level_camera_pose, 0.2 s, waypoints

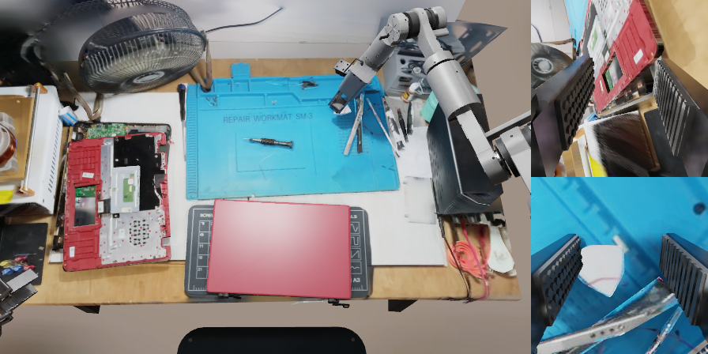R 177 1110 647, -16 98 13, 62 0 78, 50. L -445 1039 207, 56 48 67, -30 88 -37, 38. Camera 1130, 0 93 38, 100 0 0
R544778412484598513562500578050 L389760302556548567470588463038

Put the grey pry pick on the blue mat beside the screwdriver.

R544777412484598513562500578052 L388760301556548568470588463040
